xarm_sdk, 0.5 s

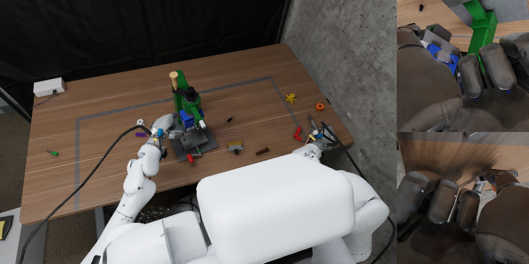R 393 -586 13, 63 -17 -75, 26 96 1, 5, tips -55 -157 227, -54 -169 229, -30 -144 134, -9 -147 131, 10 -154 122. L 473 18 153, 10 -65 -76, 98 18 -3, 56, tips -67 136 225, -68 208 227, -30 153 127, -9 155 124, 10 161 115. Camera -82 119 993, 52 -14 -84, -27 -96 0
right.set_servo_cartesian([392.5, -586.4, 13.5, 179.6, 41.0, 164.5])
right.set_gripper_position(41)
right.move_thumb(-55.4, -156.6, 226.7)
right.move_index(-54.3, -169.5, 228.6)
right.move_middle(-29.8, -144.3, 134.0)
right.move_ring(-9.1, -147.0, 130.5)
right.move_little(10.1, -153.5, 122.3)
left.set_servo_cartesian([473.1, 18.4, 153.3, -177.9, 40.9, 101.6])
left.set_gripper_position(504)
left.move_thumb(-67.0, 135.9, 225.5)
left.move_index(-68.3, 207.7, 226.7)
left.move_middle(-29.9, 153.3, 127.3)
left.move_ring(-9.1, 155.0, 123.8)
left.move_little(10.2, 161.0, 115.4)

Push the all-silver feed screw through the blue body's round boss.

right.set_servo_cartesian([408.9, -537.3, 84.7, 183.9, 46.7, 180.6])
right.set_gripper_position(0)
right.move_index(-54.3, -169.4, 228.6)
left.set_servo_cartesian([473.0, 18.3, 153.4, -177.8, 40.8, 101.7])
left.set_gripper_position(116)
left.move_thumb(-67.0, 135.8, 225.5)
left.move_index(-68.5, 208.1, 226.6)
left.move_ring(-9.1, 155.0, 123.7)
